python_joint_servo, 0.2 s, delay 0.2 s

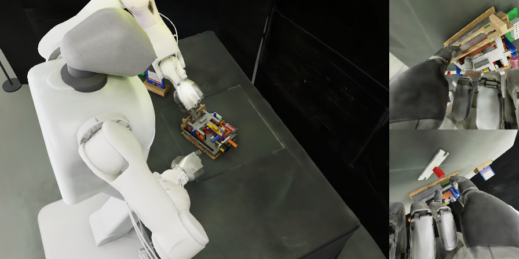R joints 45 -67 -13 123 -109 -45 -36, 278 -96 50, 22 63 -75, -95 31 -3, 27, tips -49 -78 198, -46 -113 198, -27 -77 97, -8 -80 92, 11 -86 81. L joints 126 -11 -74 108 -98 -33 -9, 370 59 87, 18 0 -98, 45 -89 8, 17, tips -45 80 193, -46 105 192, -27 78 98, -5 79 94, 13 85 84. Camera -59 -776 1223, 29 53 -80, 89 -46 1
right.servo_j([0.784, -1.176, -0.223, 2.141, -1.909, -0.793, -0.632])
right.gripper.move(0.027)
right.move_thumb(-0.049, -0.078, 0.198)
right.move_index(-0.046, -0.113, 0.198)
right.move_middle(-0.027, -0.077, 0.097)
right.move_ring(-0.008, -0.080, 0.092)
right.move_little(0.011, -0.086, 0.081)
left.servo_j([2.193, -0.198, -1.283, 1.888, -1.710, -0.574, -0.162])
left.gripper.move(0.017)
left.move_thumb(-0.045, 0.080, 0.193)
left.move_index(-0.046, 0.105, 0.192)
left.move_middle(-0.027, 0.078, 0.098)
left.move_ring(-0.005, 0.079, 0.094)
left.move_little(0.013, 0.085, 0.084)

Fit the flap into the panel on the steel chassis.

right.servo_j([0.686, -1.062, -0.141, 2.029, -1.936, -0.794, -0.644])
right.gripper.move(0.024)
right.move_thumb(-0.049, -0.079, 0.198)
right.move_index(-0.045, -0.111, 0.197)
right.move_ring(-0.008, -0.079, 0.092)
left.servo_j([2.372, -0.382, -1.371, 2.041, -1.604, -0.585, -0.123])
left.gripper.move(0.032)
left.move_thumb(-0.048, 0.074, 0.195)
left.move_index(-0.048, 0.112, 0.195)
